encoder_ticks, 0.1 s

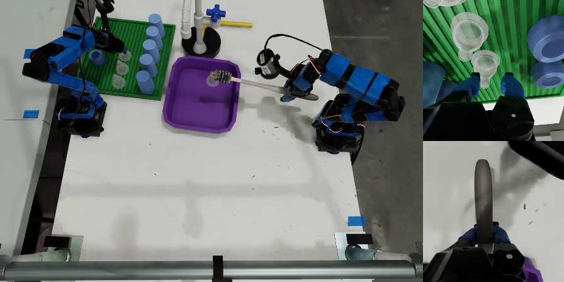R joints 33 -43 47 75 120, 63 -192 82, 10 17 -98, -99 6 -9, 10. L joints -78 -23 51 34 90, 205 280 51, 44 -13 -89, 28 96 0, 24. Camera -276 -11 672, 33 0 -94, 6 -100 2
2425,1557,2584,2905,3417,10,1165,1790,2634,2435,3074,24

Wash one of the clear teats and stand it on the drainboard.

2344,1566,2570,2910,3401,0,1190,1695,2581,2563,3076,25
